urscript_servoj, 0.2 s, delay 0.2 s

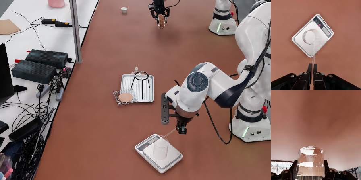R joints 1 13 -2 -132 54 113 36, 444 -362 134, -21 74 -64, -96 -27 0, 53. L joints 25 -6 19 -122 -14 105 48, 373 814 286, 6 -32 -94, 2 -95 33, 6. Camera 506 1747 1258, 4 -76 -64, -100 -7 2
servoj([0.0120, 0.2310, -0.0353, -2.3056, 0.9351, 1.9809, 0.6218]) # right
rq_move(104) # right
servoj([0.4318, -0.0978, 0.3389, -2.1229, -0.2471, 1.8352, 0.8311]) # left
rq_move(239) # left

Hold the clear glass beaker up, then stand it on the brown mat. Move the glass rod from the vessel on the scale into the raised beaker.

servoj([0.0132, 0.2267, -0.0343, -2.3076, 0.9339, 1.9800, 0.6266]) # right
rq_move(219) # right
servoj([0.4295, -0.1085, 0.3355, -2.1357, -0.2457, 1.8404, 0.8268]) # left
rq_move(255) # left
